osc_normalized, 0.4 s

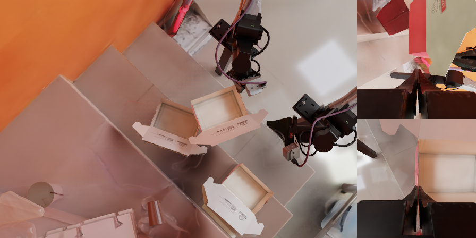R 177 -73 295, 40 63 -66, 89 -44 13, 1. L 198 86 308, 58 -73 -35, -28 -58 76, 0. Camera 522 -57 1543, -9 -8 -99, -69 73 0

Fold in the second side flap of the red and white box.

[-0.001, 0.002, -0.002, 0.000, 0.000, 0.000, 1.00, 0.000, 0.000, 0.000, 0.001, 0.003, -0.001, 1.00]
